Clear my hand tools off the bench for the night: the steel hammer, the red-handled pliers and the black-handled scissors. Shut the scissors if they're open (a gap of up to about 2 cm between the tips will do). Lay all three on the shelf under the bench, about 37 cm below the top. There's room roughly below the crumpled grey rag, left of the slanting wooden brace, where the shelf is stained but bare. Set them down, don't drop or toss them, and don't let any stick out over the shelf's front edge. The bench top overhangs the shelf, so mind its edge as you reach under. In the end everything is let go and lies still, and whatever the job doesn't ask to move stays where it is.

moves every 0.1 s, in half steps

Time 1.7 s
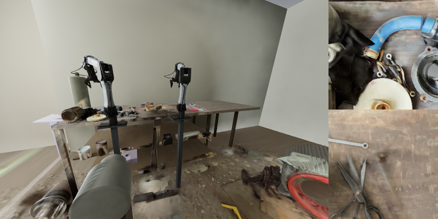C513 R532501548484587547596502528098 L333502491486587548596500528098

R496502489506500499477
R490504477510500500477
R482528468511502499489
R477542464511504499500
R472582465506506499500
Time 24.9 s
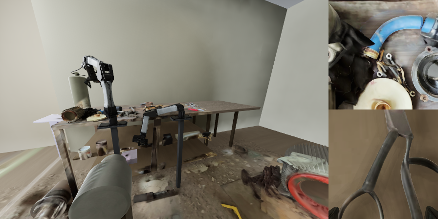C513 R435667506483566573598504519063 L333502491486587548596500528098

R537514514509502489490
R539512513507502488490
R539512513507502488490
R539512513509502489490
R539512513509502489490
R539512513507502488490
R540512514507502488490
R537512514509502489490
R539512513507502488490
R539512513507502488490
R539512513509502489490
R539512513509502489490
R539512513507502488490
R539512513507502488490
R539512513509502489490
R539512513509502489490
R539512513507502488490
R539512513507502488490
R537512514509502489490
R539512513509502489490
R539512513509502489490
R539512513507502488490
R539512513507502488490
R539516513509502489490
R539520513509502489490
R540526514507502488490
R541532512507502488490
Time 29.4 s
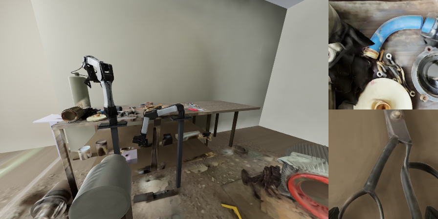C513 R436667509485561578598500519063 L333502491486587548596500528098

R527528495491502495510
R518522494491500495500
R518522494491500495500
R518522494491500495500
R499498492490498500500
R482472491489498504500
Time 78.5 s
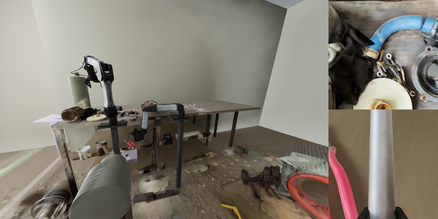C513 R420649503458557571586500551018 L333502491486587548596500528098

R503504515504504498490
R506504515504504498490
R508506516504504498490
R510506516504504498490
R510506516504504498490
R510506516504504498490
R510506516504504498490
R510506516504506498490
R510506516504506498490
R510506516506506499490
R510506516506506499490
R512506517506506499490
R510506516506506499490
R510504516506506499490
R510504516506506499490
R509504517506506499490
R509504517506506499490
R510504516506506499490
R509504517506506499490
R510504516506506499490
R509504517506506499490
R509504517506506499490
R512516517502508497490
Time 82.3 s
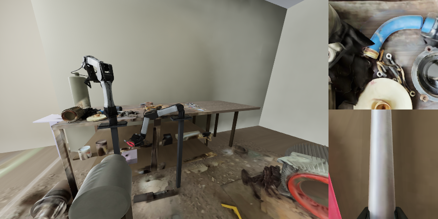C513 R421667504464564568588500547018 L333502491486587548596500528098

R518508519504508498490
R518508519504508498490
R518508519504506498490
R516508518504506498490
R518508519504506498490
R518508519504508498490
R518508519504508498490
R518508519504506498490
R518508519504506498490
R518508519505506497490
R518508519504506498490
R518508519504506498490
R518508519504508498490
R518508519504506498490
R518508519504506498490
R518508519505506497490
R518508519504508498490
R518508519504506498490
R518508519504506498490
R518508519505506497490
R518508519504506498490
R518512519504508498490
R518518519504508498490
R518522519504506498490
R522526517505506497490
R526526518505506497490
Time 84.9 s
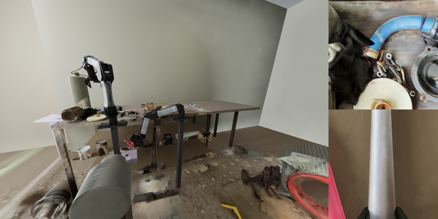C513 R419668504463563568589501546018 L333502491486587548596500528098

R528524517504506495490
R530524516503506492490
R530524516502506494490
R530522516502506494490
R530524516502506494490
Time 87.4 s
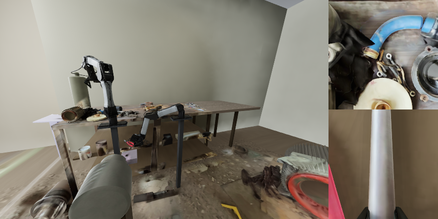C513 R419668504463562569589501546018 L333502491486587548596500528098

R530522514502504494516
R530524514501504493513
R531530506496502492500
R527532501496500492500
R528534499493500492500
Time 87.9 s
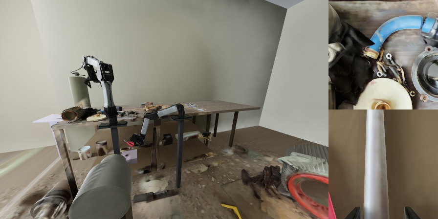C513 R419666506465559573590501543032 L333502491486587548596500528098

R511508499494498495500
R497482498493498499500
R494474498493498499500
R482462496492498501500
R480460497492498504500
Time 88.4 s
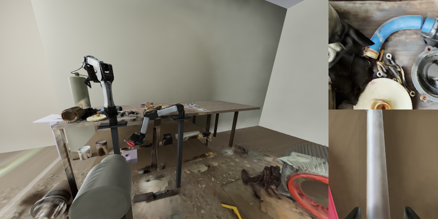C513 R419663506464559573590501543032 L333502491486587548596500528098

R485464496493498502500
R497466495493498499500
R501466493491498498500
R495452483492498501500
R489438476492498504500
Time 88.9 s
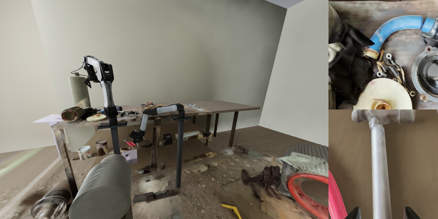C513 R418655506465558573590501543032 L333502491486587548596500528098

R492426455493496505500
R500420439493496505500
R525426407496494502500
R545436391498494499500
R561448393501494498500
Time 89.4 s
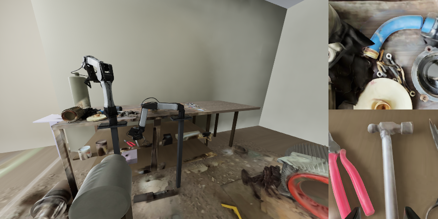C513 R422640494462556574589501545032 L333502491486587548596500528098

R567456405503496500500
R564464426503498500500
R557466441503500502500
R547474456500500503500
R542482467500500503500
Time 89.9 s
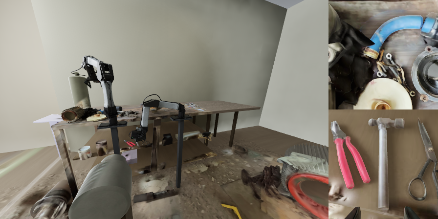C513 R432633480460551576588499547032 L333502491486587548596500528098

R529490480
R520496488
R513498493495500496500
R513498493495498493500
R512500491495498493500
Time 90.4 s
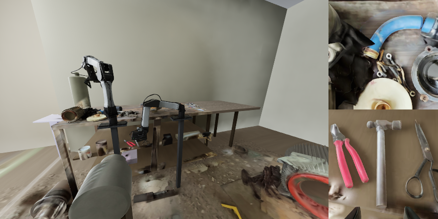C513 R433632479460550577588500547032 L333502491486587548596500528098

R512500491495498493500
R510498490494498495500
R510500490494498495500
R510500490494498495500
R510500490494498495500
R510498490494498495500
R510500490494498495500
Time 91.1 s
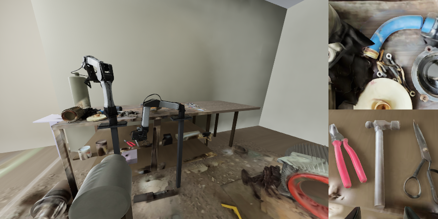C513 R434632480460550577589499546032 L333502491486587548596500528098

R506500489494496495500
R507502491494496495500
R507502491495496493500
R506504489495496493500
R506504489494496495500
R506504489494496495500
R506502489494496495500
R506502489494496495500
R504502488494496495500
R503502490494496495500
R503502490494496495500
R504504488494496495500
R504504488494496495500
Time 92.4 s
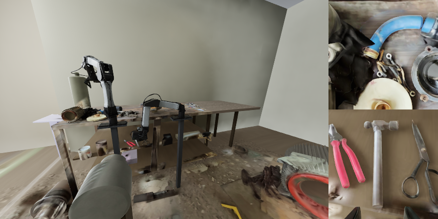C513 R435632480460550577589499546032 L333502491486587548596500528098

R498514493492496494474
R494526498491494493474
R485546506489492491488
R483568512487490487500
R491604524488490483500
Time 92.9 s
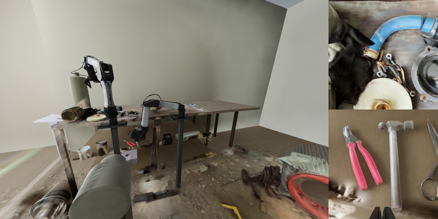C513 R428633479455550574587506548003 L333502491486587548596500528098

R506634535491488475500
R516646531493488474500
R519640525493488477500
R516622515492488481500
R519610512492490484500
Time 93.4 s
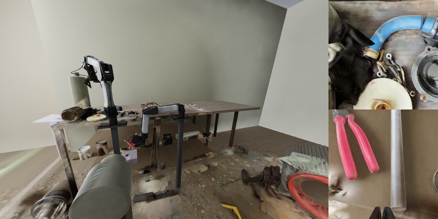C513 R426653484455554572586503551003 L333502491486587548596500528098

R523596510494492485500
R525590510494494485500
R527576508494494485500
R528568507494494488500
R528556507494496488500
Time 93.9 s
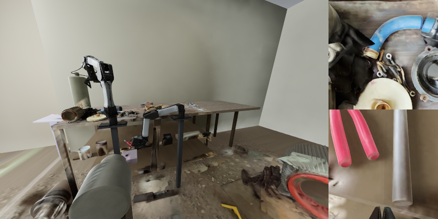C513 R425661485455554571585502553003 L333502491486587548596500528098

R528550507494496488500
R528544507494496488500
R529542505496496486500
R531542506496496486500
R531542506494496488500
R531542506494496488500
R531544506494496488500
R531544506494496485500
R531544506494496485500
R531544506494496488500
R531542506494498488500
R531542506496498486500
R531542506496498486500
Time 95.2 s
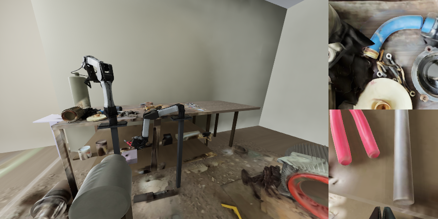C513 R425662484455554571585502553003 L333502491486587548596500528098

R531542506494496488500
R532542508494496488500
R532544508494498488500
R535544507496498486500
R534544509496498486500
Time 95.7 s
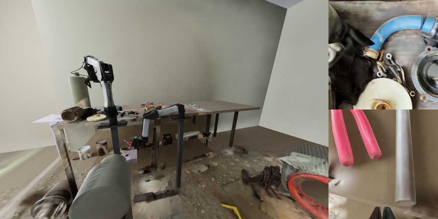C513 R425662484454554571585502553003 L333502491486587548596500528098

R534544509494498488500
R534544509494498488500
R532544508494498488500
R534544509494498488500
R534544509494496488500
R534544509494496488500
R535544507496498486500
R537546508495498483500
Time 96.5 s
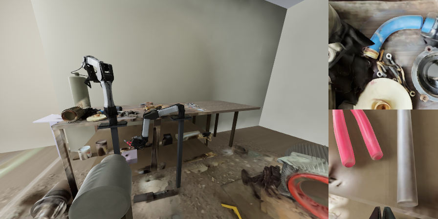C513 R424661484454554570585503553003 L333502491486587548596500528098

R537546508494498485500
R532544508494498488500
R532544508494498488500
R532542508494498488500
R535548510494498488500
R540554514494498488500
R546560516494498488500
R549564518494500488500
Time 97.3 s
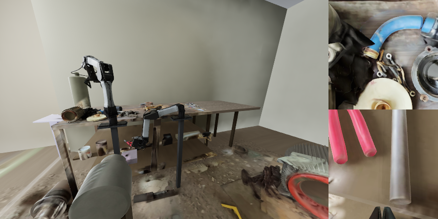C513 R426663485455554571585502553003 L333502491486587548596500528098

R549562518494500488500
R546558519493500489500
R542554515493498489500
R540552514493498489500
R540550511494498488500
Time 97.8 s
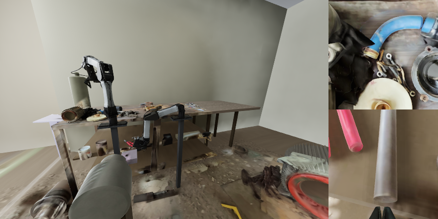C513 R428666487456554571585502552003 L333502491486587548596500528098

R539548508494498488500
R535546507494498488500
R532542508494498488500
R532542508494498488500
R535542507494498488500
R535542507494498488500
R535542507494498488500
R535542507494498488500
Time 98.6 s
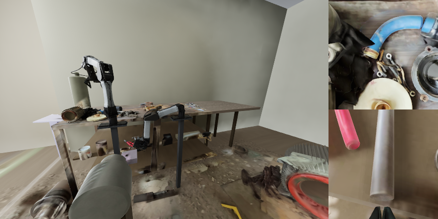C513 R429667487456554571585502552003 L333502491486587548596500528098

R535542507494498488500
R531538506494498488500
R519524502496498492500
R506510499
hold
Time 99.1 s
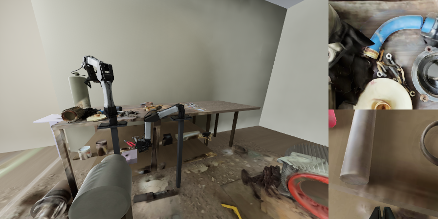C513 R434672488458558570585498552003 L333502491486587548596500528098

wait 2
R491494498
R487486497
R480478497
R472470496
R467464494
R458458492
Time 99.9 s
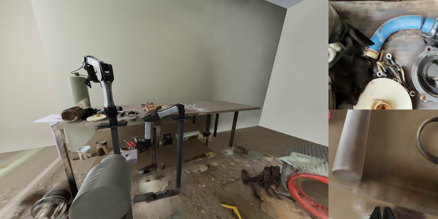C513 R435672489460559570585495552003 L333502491486587548596500528098

R453452491498500506500
R447450489498500509500
R449452490497500510500
R455456490498498509500
R459460491498498509500
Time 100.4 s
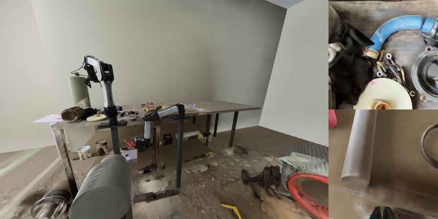C513 R434671488460560570585495552003 L333502491486587548596500528098

R461460492498500509500
R461462492498500509500
R461462492498500509500
R461462492498500509500
R461462492498500509500
R461460492498500509500
R465466493499500507500
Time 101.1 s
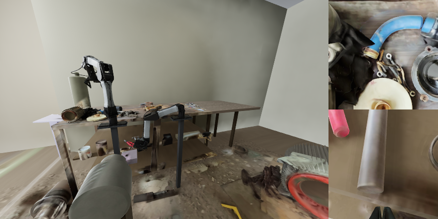C513 R430668488459559569585497553003 L333502491486587548596500528098

R480478497
R496492499
R499496502
R499496502
R500496500
R499496502
R499496502
R499496502
R499496502
R499496502
hold
R500496500
R498496499
R498496499
R498496499
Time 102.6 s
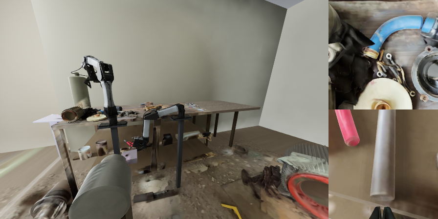C513 R429667487458559569585498553003 L333502491486587548596500528098

R497496500
R497496500
R495496503
R494496508
R491496511
R487496513
R484496513
R480498515
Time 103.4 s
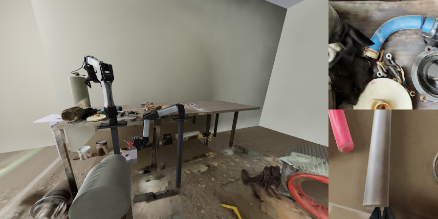C513 R429667490460559570585496553003 L333502491486587548596500528098

R478498518
R477498523
R480500522
R483502522
R487504520
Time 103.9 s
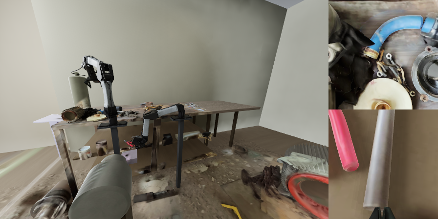C513 R425666493459559570585497553003 L333502491486587548596500528098

R491508521
R494510518
R496512518
R500516513
R505516509
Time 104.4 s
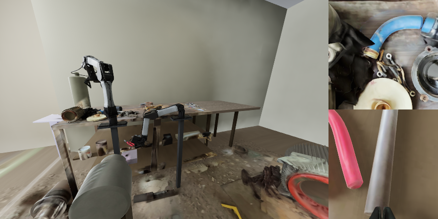C513 R422664496458558570585498553003 L333502491486587548596500528098

R508518506
R511520506
R509520505
R509520505
R511520506
R511520506
R512520504
R512520504
R512520504
R512520504
R512520504
R512520504
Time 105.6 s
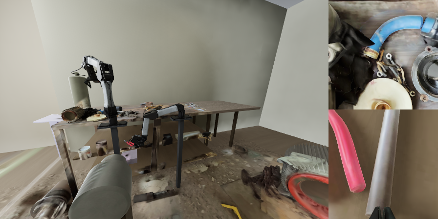C513 R421664496457558570585499553003 L333502491486587548596500528098

R515520504
R518520504
R518520504
R518520504
R518520504
R518520504
R518520504
R518520504
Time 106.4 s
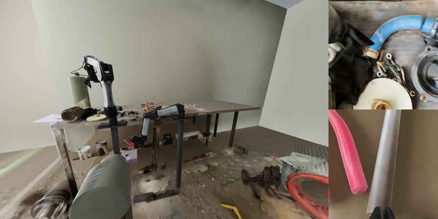C513 R421665496457558570585500553003 L333502491486587548596500528098

R518518504
R514512501
R509506502
hold
R501498496
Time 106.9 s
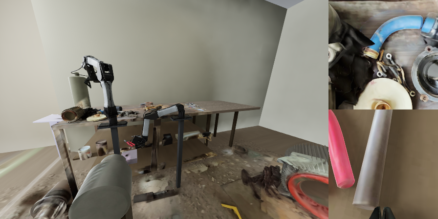C513 R423667497458559569585499552003 L333502491486587548596500528098

R501496496
R478460483499500507500
R455424470497500513500
R455394454498500516500
R443360440497500520500
R459344422498502522500
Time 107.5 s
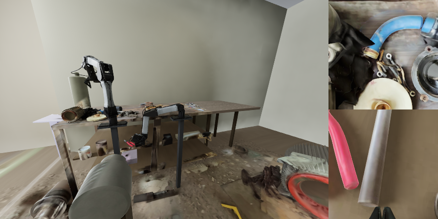C513 R424661495459560569586499552003 L333502491486587548596500528098

R486346415501504518500
R520368426504506514500
R538384439507508511500
R542400454510510510500
R534408460510510513500
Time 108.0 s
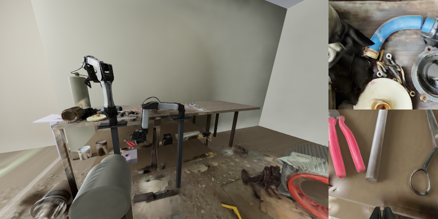C513 R432642483461559571586495551003 L333502491486587548596500528098

R520420468510508516500
R511428473509506515500
R499440479506504515500
R489446481504502514500
R482448481503502515500
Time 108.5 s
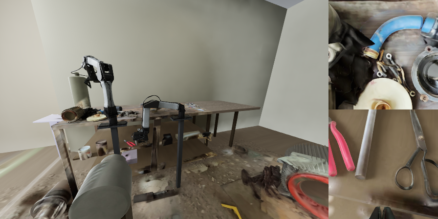C513 R437639482463556574588495547003 L333502491486587548596500528098

R480448480503500512500
R479450478503500512500
R479450478503498512500
R477450477503498512500
R479450478503498512500
R479450478503498512500
R479450478504498511500
R479450478504498511500
R477450477503498512500
R477450477503498512500
R477450477503498512500
R477450477503498512500
R477450477503498512500
R477450477503498512500
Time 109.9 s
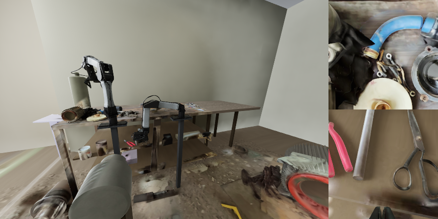C513 R437638482464555575588495547003 L333502491486587548596500528098

R477450477503498512500
R479456481501498511500
R487472490502500507500
R500490500
R506500502
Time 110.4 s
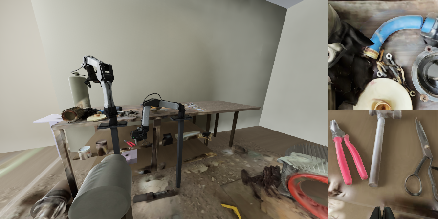C513 R434632480460552575588499547003 L333502491486587548596500528098

R504502501
R504502501
R504502501
R504502501501500498540
R504502501500500497540
R503502500500500497537
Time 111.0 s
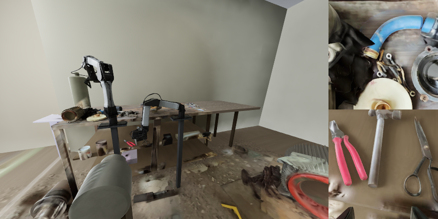C513 R434632480460552575588499547041 L333502491486587548596500528098

R503502500501500498518
R501502498500498500509
hold
R503502500
hold
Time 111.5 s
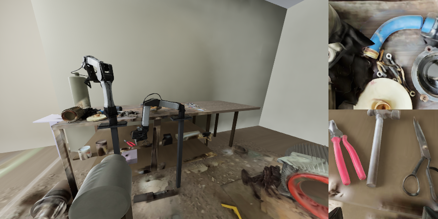C513 R434632480461552576588499547059 L333502491486587548596500528098

hold
hold
hold
hold
hold
hold
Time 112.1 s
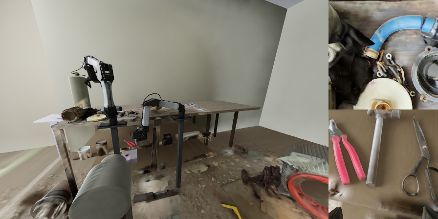C513 R435632480460552576588498547059 L333502491486587548596500528098

hold
hold
hold
hold
hold
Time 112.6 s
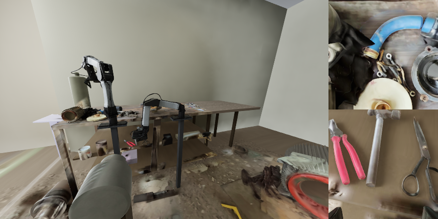C513 R435632480460552575588498548059 L333502491486587548596500528098

hold
hold
hold
hold
hold
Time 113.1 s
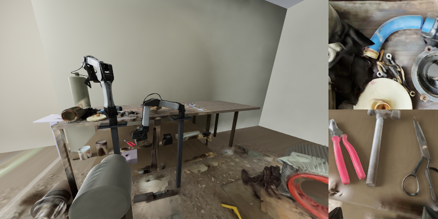C513 R435632480460552575588498548059 L333502491486587548596500528098

hold
hold
hold
hold
hold
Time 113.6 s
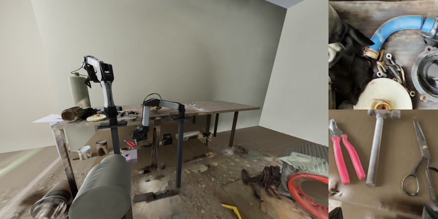C513 R435632480460552575588498548059 L333502491486587548596500528098

done
